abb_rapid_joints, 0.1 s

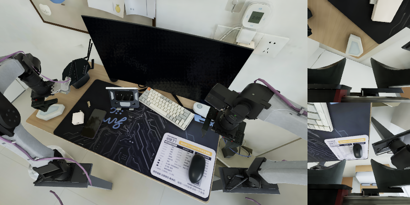R joints 46 76 67 -80 1 74, 117 -231 150, 3 0 -100, -46 -89 -1, 87. L joints 20 103 85 -72 0 91, 298 545 113, 0 0 -100, -95 -32 0, 86. Camera -84 -5 719, 54 3 -84, 3 -100 -1
T_ROB_R: MoveAbsJ [46.3,76.0,67.1,-80.0,1.0,73.7], vmax, fine, tool0;
T_ROB_R: g_MoveTo 86.7;
T_ROB_L: MoveAbsJ [20.1,102.7,85.0,-72.4,0.2,91.1], vmax, fine, tool0;
T_ROB_L: g_MoveTo 85.8;

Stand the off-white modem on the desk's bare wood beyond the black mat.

Stop;
